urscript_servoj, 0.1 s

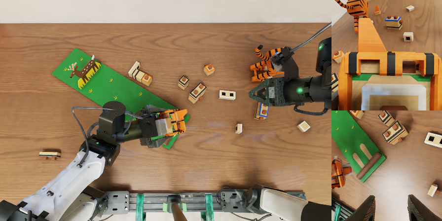R joints -11 84 84 -79 -34 -18, 289 -220 266, 28 50 -82, 23 -86 -45, 33. L joints -23 72 23 19 48 38, 237 24 159, 27 -90 -34, -95 -19 -24, 78. Camera 65 33 784, 33 -1 -95, -1 -100 0
servoj([-0.1880, 1.4642, 1.4655, -1.3807, -0.5895, -0.3200]) # right
rq_move(164) # right
servoj([-0.3946, 1.2499, 0.3936, 0.3383, 0.8347, 0.6584]) # left
rq_move(40) # left

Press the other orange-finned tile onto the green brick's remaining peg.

servoj([-0.3090, 1.6369, 1.6581, -1.3979, -0.4443, -0.4775]) # right
rq_move(162) # right
rq_move(152) # left
